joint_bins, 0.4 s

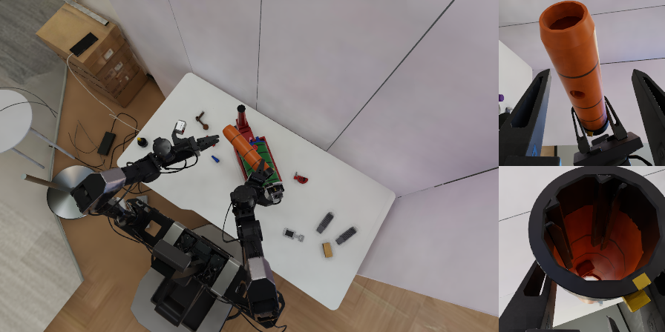R joints 43 107 -77 -11 -28 110, 407 -51 359, 93 22 -28, -31 10 -94, 48. L joints -22 95 -50 -41 -12 -81, 397 127 380, 82 -57 -6, -4 -16 99, 60. Camera 165 -159 1323, 22 14 -97, 53 -85 0

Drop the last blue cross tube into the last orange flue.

103 119 136 180 172 138 8 129 153 93 186 132 217 160
